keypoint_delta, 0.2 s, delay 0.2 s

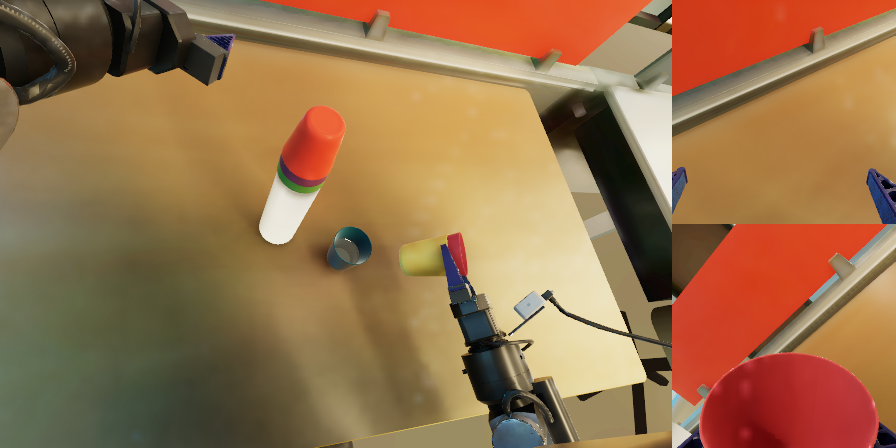R 382 514 221, -23 -2 97, 69 70 18, 73. L -63 303 367, 42 38 83, 89 0 -45, 102. Camera 716, 29 86 41, 95 -32 0

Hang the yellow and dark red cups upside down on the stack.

R441443540553484504426457487 L500500500504500498496500502
